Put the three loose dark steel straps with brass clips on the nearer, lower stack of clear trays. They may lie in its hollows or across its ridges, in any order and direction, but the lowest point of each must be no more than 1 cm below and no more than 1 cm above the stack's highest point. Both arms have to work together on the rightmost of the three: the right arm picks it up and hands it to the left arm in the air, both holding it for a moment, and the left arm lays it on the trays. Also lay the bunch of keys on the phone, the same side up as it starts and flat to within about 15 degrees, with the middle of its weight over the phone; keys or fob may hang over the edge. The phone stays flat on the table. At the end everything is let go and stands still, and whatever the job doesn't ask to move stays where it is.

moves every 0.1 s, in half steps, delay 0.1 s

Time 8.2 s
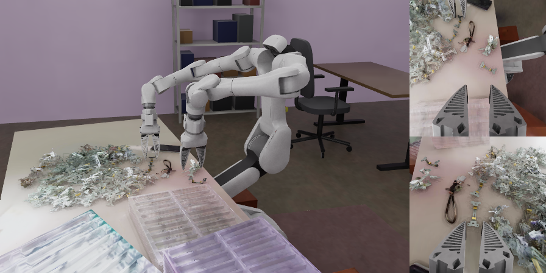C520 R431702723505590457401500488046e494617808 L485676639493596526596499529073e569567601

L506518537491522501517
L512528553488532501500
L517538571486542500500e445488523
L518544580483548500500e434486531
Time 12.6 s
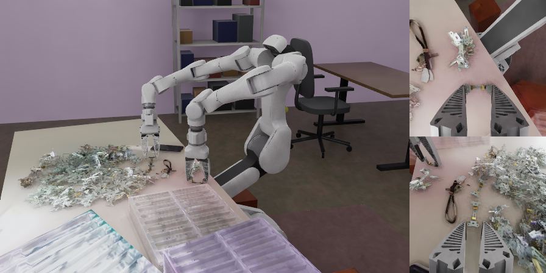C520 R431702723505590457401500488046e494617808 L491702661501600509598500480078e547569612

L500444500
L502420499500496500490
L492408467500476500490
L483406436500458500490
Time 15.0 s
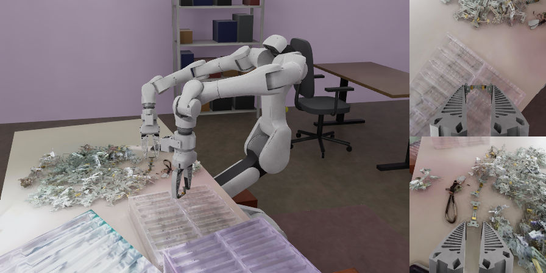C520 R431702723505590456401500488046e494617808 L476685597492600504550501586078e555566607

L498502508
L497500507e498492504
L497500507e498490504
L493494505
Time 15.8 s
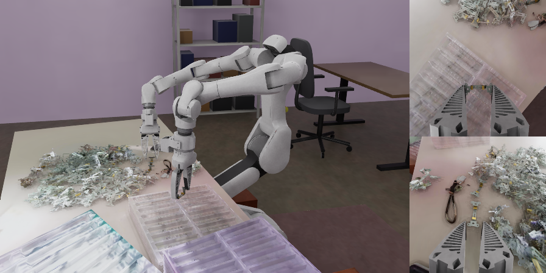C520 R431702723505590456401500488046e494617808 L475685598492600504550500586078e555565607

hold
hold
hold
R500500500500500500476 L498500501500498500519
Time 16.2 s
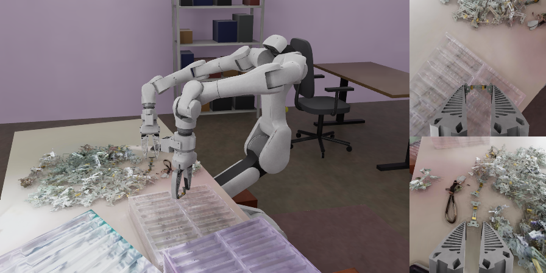C520 R431702723505590456401500488046e494617808 L476685598492600505550500586078e555565607

R500500500500500500476 L498500501500498500519
R500500500500500500489 L500500500500500500515
R500500500500500500490
R500500500500500500490
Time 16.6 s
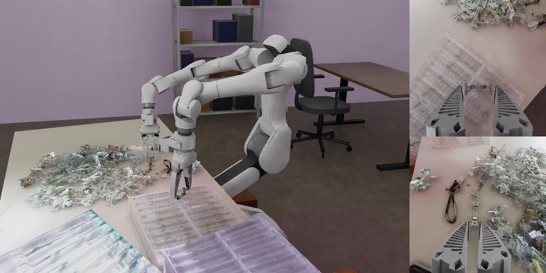C520 R431702723505590456401500488033e494617808 L475685599492600505550500587095e555565608

R500500500500500500490
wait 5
R500488500 L502486499
R501476502 L502474499
R502448499 L497450507501502502461
R502424496 L497434517502506503461
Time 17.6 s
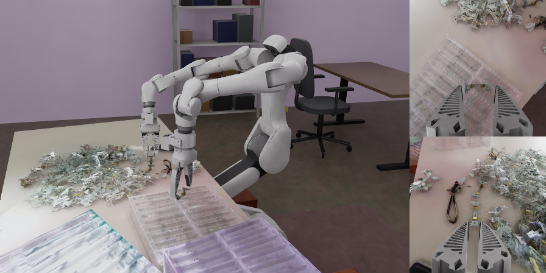C520 R431699723506590457401500488033e494616808 L476682599492600505551499586086e556564607

R521414464500494500490 L488448560510520510480
R544420433500488500490 L480472598519534516500
R564440405498484501490 L478486627524542520500
R571458395498482501490 L478488634525542519500
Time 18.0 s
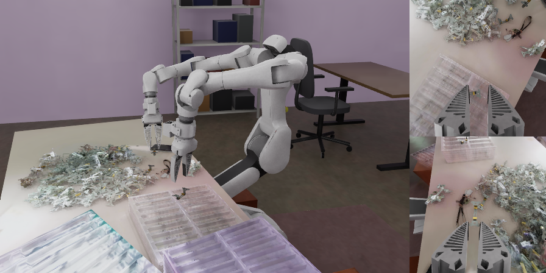C520 R438684714508590457402501483033e491611807 L473674613486598516565497576055e561561605

R572468397500482500490e473484450 L479492636525542519500
R570474401501482502490e473480446 L480492637525542519500e505536489
R552470416499486503490 L483492631526540516500e495540493
R544476433500488500490 L491504618522538514500
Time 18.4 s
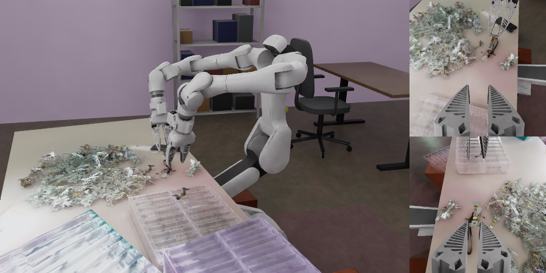C520 R451678695513590458404500471033e486609798 L467670640480591537585497553055e564565603

R533488456500492500490 L490504594518532512500
R521492471 L488498578514526510500
R511496488 L489498551509516506500
R504498495e493480500 L493498536506512505500
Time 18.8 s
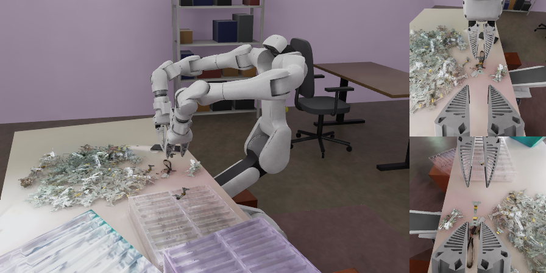C520 R457676687515590459406500466033e484608792 L466671658483584551594499534055e561570604

Re494480502 L495498518502506503500
R492492498 L497500507
R496496501
hold
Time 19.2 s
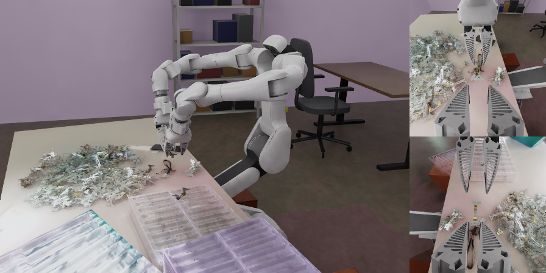C520 R458676686515590459406500466033e484606792 L465670662483583554595500530055e560571604

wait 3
L498502504
L497506509
L496514522
L495518532502498499500
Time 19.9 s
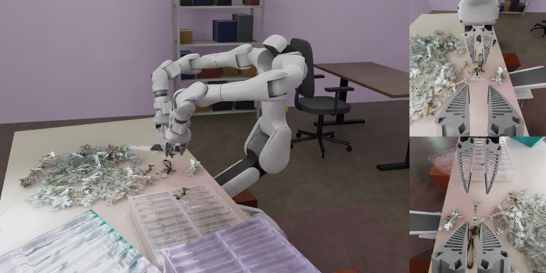C520 R457676687515590459406500466033e484606792 L464671663483583553595500530055e559571604

L497516534
L497514531
L496510527
L498506521
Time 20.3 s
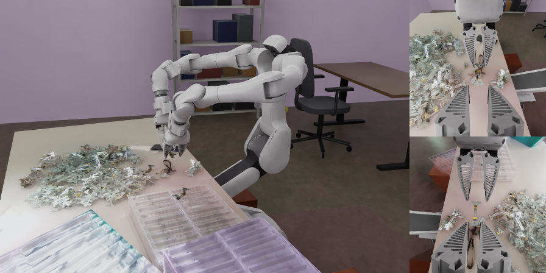C520 R457676687515590459406500466033e484606792 L463675667482583553595500531055e556572605

L499504516
L499504513
L500502510
L500500510
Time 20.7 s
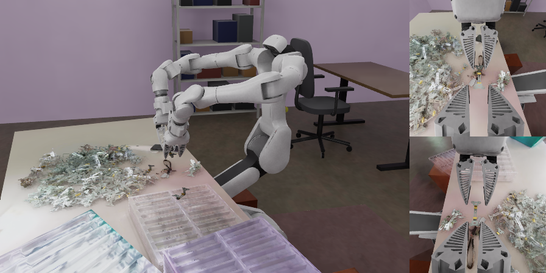C520 R457676687515590459406500466033e484606792 L462676670483583553595500531055e555573606

L500500507
L501498504
L501498504503500501467
L501498504503500501467
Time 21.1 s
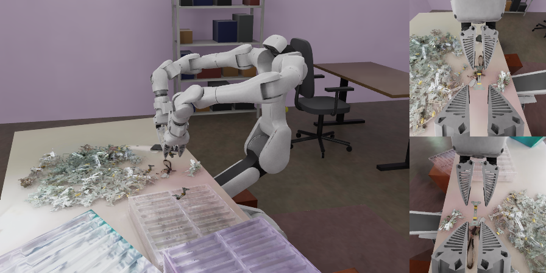C520 R457676687515590459406500466033e484606792 L462676670483583553595500531047e555573606

L502498503502500499485
L501498502500500500490
L501498502500500500490
L501498502500500500490
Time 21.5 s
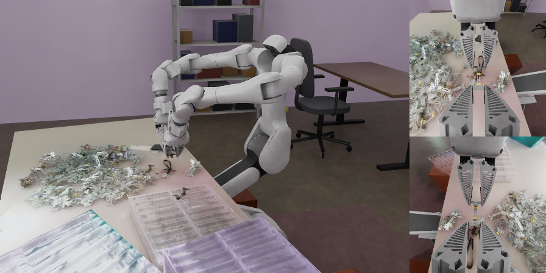C520 R457676686514590459406500467033e484606792 L462676671483583553595500531033e555573606

R502500499500498500520
R502500499500500500520 L500500500
R500500500500500500515 L505500487
L512498475500498500490
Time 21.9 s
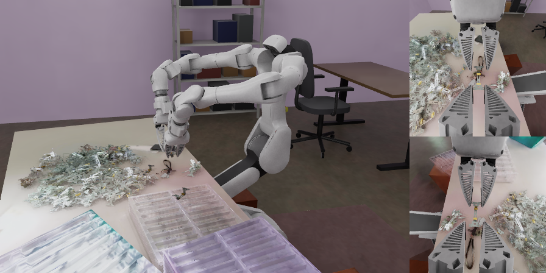C520 R458675686515590459406500466049e484605793 L462676670483583554595500531033e556573606

R495498513e498484511 L528498445500496500490
R491498526e500480522 L539496422500496500490
R477500540507508503511 L550496393497494499490
R475510551514514503511 L557494378497492499490
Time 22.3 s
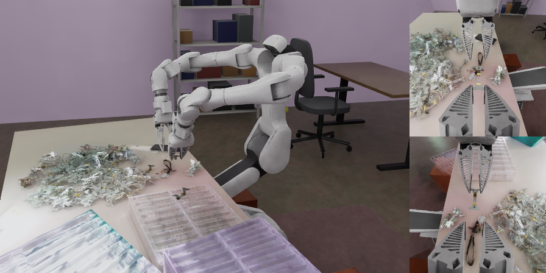C520 R456676690515590459406501467053e483603793 L468675659481582554594499533033e564573602

R483534529528528502507 L560494369498490501490e588510476
R490550500538540506500 L562496365498490501490e584512481
R504554478539540504500 L571510364499490498490
R512554475538538503500 L569510363499490498490
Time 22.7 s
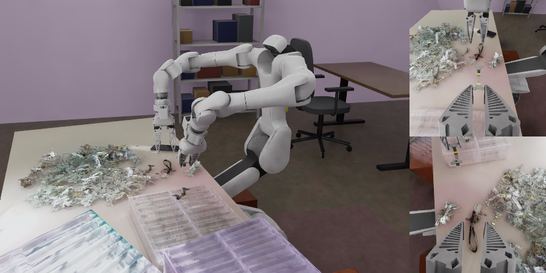C520 R452683694505597476401502489061e482602784 L480673635478582553592500538033e579573598

R515548475533532502500 L565508365499490498490
R487528477532532507500e503412370 L566510367499490498490
R478512481526526509500e509432387 L561510380499492498490
R475498478515518511500e515458417 L554512395499492498490
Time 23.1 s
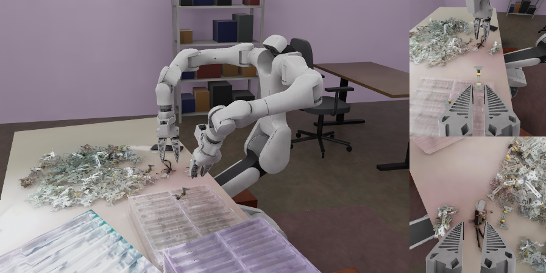C520 R457693692504600496401505509061e481595763 L492673610475582552590500544033e588574597

R484492480505506507500 L539526427
R493498493 L529540451
R493498497 L519542478
R496500501e497476499 L510538490
